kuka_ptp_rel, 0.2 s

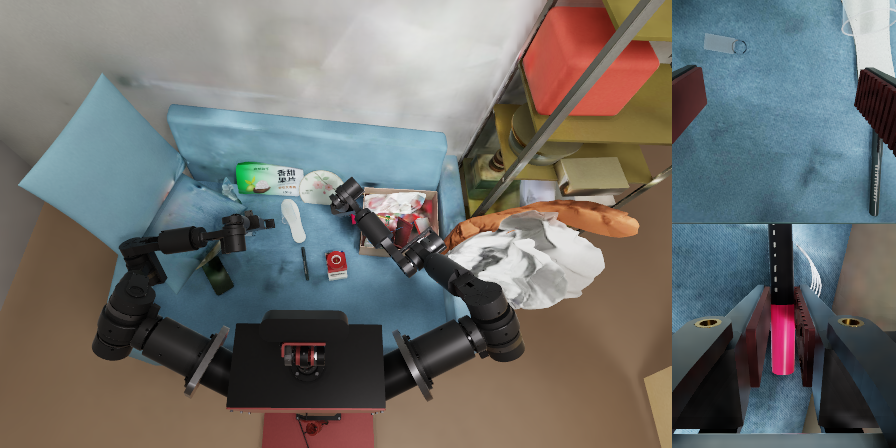R joints -41 97 81 -50 -7 79 29, 619 -133 44, 37 -20 -91, 11 -96 26, 14. L joints 42 67 -41 -107 -34 97 -93, 481 230 166, 39 -3 -92, 17 -98 10, 84. Camera -178 -43 1491, 46 -1 -89, 0 -100 2

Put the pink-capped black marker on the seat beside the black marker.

R: PTP_REL {A1 -0.50, A2 -0.57, A3 0.66, A4 -2.06, A5 2.94, A6 2.56, A7 2.70}
R: GRIP(0.0)
L: GRIP(85.2)
